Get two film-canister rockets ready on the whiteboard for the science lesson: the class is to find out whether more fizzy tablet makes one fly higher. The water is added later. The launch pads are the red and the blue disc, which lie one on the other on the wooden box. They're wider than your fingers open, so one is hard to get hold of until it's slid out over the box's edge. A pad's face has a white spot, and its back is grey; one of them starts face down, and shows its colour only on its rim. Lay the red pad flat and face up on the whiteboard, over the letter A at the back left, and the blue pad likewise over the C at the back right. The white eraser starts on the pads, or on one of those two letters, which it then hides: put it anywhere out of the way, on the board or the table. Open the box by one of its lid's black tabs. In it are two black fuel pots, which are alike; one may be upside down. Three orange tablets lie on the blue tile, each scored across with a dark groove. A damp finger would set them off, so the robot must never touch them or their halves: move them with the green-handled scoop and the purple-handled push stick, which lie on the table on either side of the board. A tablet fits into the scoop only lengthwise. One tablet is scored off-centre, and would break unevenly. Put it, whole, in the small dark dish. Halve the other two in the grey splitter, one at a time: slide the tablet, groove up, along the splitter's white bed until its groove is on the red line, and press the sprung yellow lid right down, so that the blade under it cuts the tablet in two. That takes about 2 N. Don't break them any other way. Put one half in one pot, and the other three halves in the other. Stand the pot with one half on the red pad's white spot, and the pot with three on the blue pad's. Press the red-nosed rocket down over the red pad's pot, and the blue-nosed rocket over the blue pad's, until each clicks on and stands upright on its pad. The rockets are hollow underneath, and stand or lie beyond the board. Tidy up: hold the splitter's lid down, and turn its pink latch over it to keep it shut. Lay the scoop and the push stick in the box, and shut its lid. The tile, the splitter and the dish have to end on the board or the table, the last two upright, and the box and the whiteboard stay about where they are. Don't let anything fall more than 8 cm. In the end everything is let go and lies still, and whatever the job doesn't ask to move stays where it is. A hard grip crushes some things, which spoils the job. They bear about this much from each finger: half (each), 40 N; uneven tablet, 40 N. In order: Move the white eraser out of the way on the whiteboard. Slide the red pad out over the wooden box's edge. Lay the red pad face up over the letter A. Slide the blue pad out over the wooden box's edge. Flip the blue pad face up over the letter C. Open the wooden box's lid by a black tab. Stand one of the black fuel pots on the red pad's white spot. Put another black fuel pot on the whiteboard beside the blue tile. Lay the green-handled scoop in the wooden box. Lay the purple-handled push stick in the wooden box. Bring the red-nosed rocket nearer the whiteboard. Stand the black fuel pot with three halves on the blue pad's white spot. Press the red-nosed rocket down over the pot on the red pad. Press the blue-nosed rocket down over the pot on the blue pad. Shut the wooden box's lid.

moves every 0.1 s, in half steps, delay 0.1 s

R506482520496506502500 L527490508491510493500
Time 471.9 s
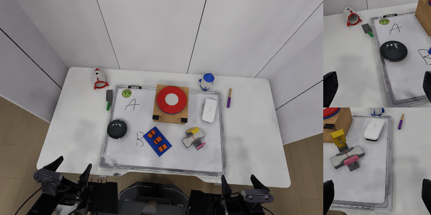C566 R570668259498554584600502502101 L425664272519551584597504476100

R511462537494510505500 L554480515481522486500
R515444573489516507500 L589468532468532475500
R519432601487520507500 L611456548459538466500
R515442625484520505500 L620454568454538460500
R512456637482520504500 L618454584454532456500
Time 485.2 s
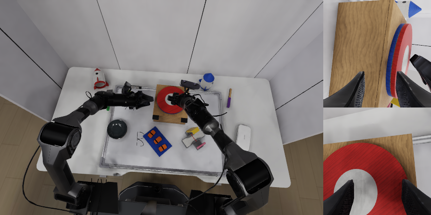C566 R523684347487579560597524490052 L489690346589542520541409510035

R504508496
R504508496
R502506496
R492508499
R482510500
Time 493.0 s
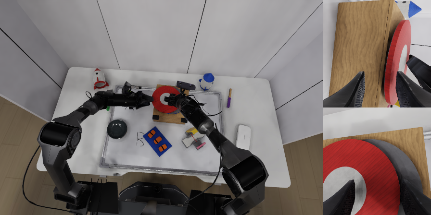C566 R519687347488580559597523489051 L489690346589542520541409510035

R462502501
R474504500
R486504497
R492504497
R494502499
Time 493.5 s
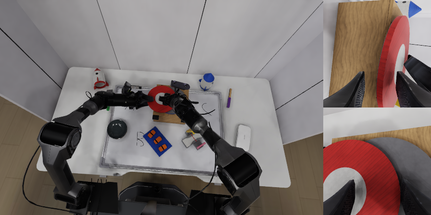C566 R514687348488580559597523489051 L489690346589542520541409510035

R494502499
R496502498
R496502496
R498502498
hold
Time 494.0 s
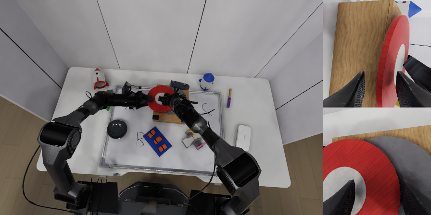C566 R514687348488580559597522489051 L489690346589542520541409510035

hold
hold
R512482497500498502500 L504486500498500500483
R523464492 L508474499498500500483
R537456485499498506500 L512460497498502500492
R548452480497498512500 L512450497
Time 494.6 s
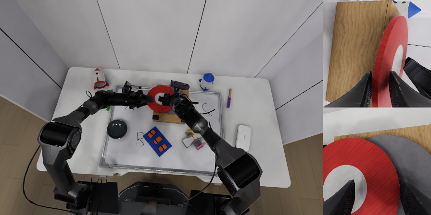C566 R514685347487580558597523490051 L489689346589542519541409512019

R550470471496498520500 L514444497
R545486462494498527500 L514442497
R548492448493498537500 L514444497504502500500
R557490437494498547500 L512448497
R559488439494498551500 L508462497
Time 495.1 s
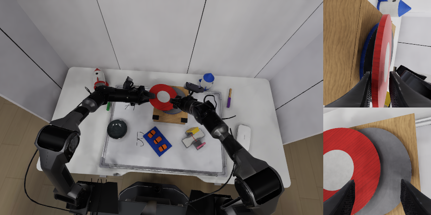C566 R524681338473580553592539489051 L492680346589542518541409511019

R555486445496498551500 L504476498
R551490463499496558483 L502484498504500500482
R550498475498494564483 L502488498504500500482
R550522502494496573492 L488470499502498504494
R550540524491498579500 L472458498497496508494
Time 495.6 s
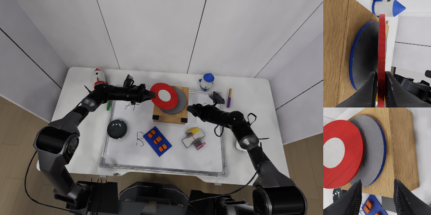C566 R536681330442565549569571486035 L493676346589542519540409511007

R536554539490500565500 L444456505493488513494
R518554545490504551500 L423458511491480517494
R489532539495502529500 L391456518492468521494
R471510531499498516500 L371452521494458525494
R476496518503498508500 L372478523496454522494
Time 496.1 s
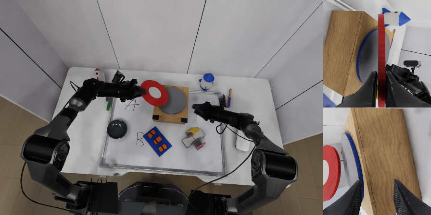C566 R541693337423545545538589476035 L480669347581553525549415520007

R485490507504498504500 L382512523498454518494
R494492505 L411566518499466512494
R500492502 L437604512501478510494
R500492502 L456614504503486508494
R500494502 L466612499501490506494
